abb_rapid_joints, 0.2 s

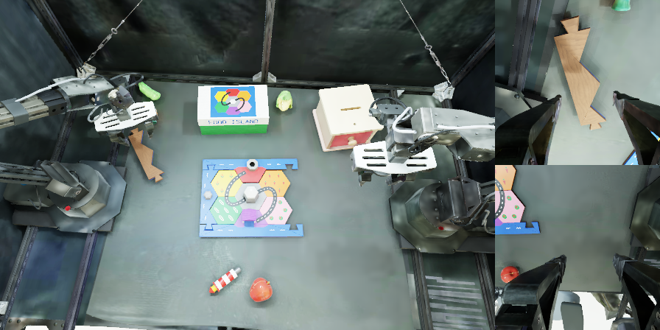R joints -4 -27 25 0 91 85, 3 -249 234, 0 0 -100, 5 -100 0, 50. L joints 52 -22 52 -1 59 -61, 154 338 83, 2 -1 -100, 38 -92 2, 55. Camera -271 19 890, 41 1 -91, 5 -100 1
T_ROB_R: MoveAbsJ [-3.5,-26.6,25.2,0.5,90.6,85.1], vmax, fine, tool0;
T_ROB_R: g_MoveTo 49.9;
T_ROB_L: MoveAbsJ [51.7,-21.6,51.7,-0.7,58.6,-61.2], vmax, fine, tool0;
T_ROB_L: g_MoveTo 54.6;

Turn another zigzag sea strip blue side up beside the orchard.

T_ROB_R: g_MoveTo 50.8;
T_ROB_L: MoveAbsJ [54.1,-21.2,51.9,-0.4,58.8,-62.8], vmax, fine, tool0;
T_ROB_L: g_MoveTo 55.8;
